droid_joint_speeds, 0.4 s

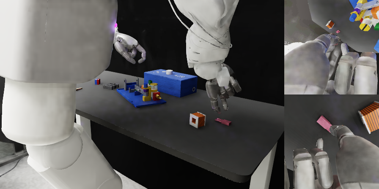R joints 21 -73 42 102 -130 20 -24, 362 -409 48, -4 -34 -94, -99 13 0, 30, tips -43 -80 196, -39 -116 195, -19 -80 97, 0 -82 92, 20 -87 81. L joints 96 -44 -34 111 -77 -17 -9, 340 -26 178, -22 -58 -78, 94 -35 -1, 15, tips -40 88 193, -38 109 193, -17 78 100, 1 80 93, 21 82 84. Camera -416 -699 347, 73 62 -30, 65 -76 0

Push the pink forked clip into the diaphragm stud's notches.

[-0.01, 0.09, -0.04, -0.16, -0.08, -0.09, 0.05, 0.66, 0.000, 0.000, 0.000, 0.000, 0.000, 0.000, 0.000, 0.000, 0.000, 0.000, 0.000, 0.000, 0.000, 0.000, 0.000, 0.00, 0.00, 0.00, 0.00, 0.00, 0.00, 0.00, 0.83, 0.000, 0.000, 0.000, 0.000, 0.000, 0.000, 0.000, 0.000, 0.000, 0.000, 0.000, 0.000, 0.000, 0.000, 0.000]
